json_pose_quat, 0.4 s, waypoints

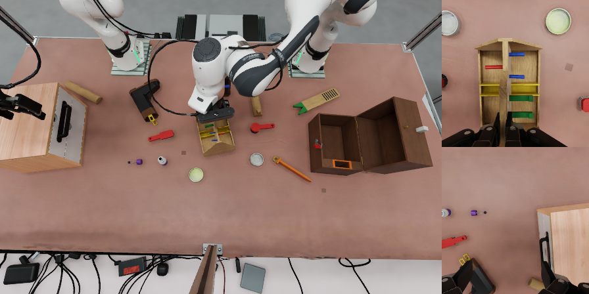R 577 -540 424, -2 -4 -100, 2 -100 4, 88. L 455 -6 219, -1 0 -100, 24 -97 -1, 9. Camera 836 32 936, -32 -1 -95, -2 100 0
{"right": {"position": [0.577, -0.540, 0.424], "rotation": [0.019, 1.000, 0.009, -0.011], "gripper": 0.088}, "left": {"position": [0.455, -0.006, 0.219], "rotation": [0.002, -0.992, -0.123, 0.005], "gripper": 0.009}}

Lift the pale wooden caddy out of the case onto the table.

{"left": {"position": [0.456, -0.006, 0.201], "rotation": [-0.003, -0.992, -0.124, 0.002], "gripper": 0.000}}
